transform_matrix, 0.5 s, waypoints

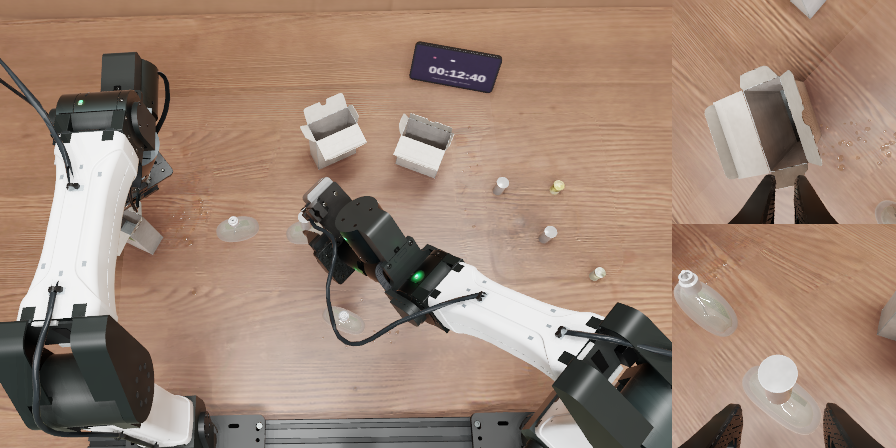R 299 67 105, 53 56 -63, 72 -69 -1, 39. L 325 336 183, 7 40 -91, 67 -70 -26, 11. Camera 31 36 905, 32 1 -95, -1 -100 -1
right matrix: 0.442 0.724 0.530 0.299 0.454 -0.690 0.563 0.067 0.773 -0.008 -0.634 0.105; gripper: 0.039
left matrix: 0.740 0.669 0.069 0.325 0.593 -0.698 0.402 0.336 0.317 -0.257 -0.913 0.183; gripper: 0.011

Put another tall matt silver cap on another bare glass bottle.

right matrix: 0.567 0.565 0.599 0.289 0.345 -0.823 0.451 0.004 0.748 -0.049 -0.661 0.126; gripper: 0.040
left matrix: 0.881 0.452 0.139 0.318 0.392 -0.862 0.323 0.308 0.266 -0.230 -0.936 0.179; gripper: 0.016
